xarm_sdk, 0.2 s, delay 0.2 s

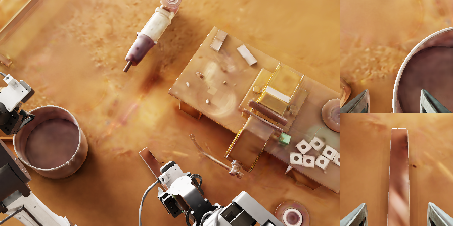R 217 48 69, 44 52 -73, 76 -65 0, 59. L 319 472 156, 45 -26 -85, -50 -87 0, 50. Camera 4 6 1226, 34 7 -94, 20 -98 0
right.set_servo_cartesian([217.5, 48.4, 68.9, -179.8, -43.4, 49.3])
right.set_gripper_position(511)
left.set_servo_cartesian([319.1, 471.8, 155.6, -179.9, -31.3, -29.8])
left.set_gripper_position(431)

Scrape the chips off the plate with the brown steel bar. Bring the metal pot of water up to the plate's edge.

right.set_servo_cartesian([220.5, 45.4, 23.8, -179.4, -42.4, 47.5])
right.set_gripper_position(514)
left.set_servo_cartesian([327.3, 470.9, 108.1, -180.5, -30.8, -29.0])
left.set_gripper_position(425)
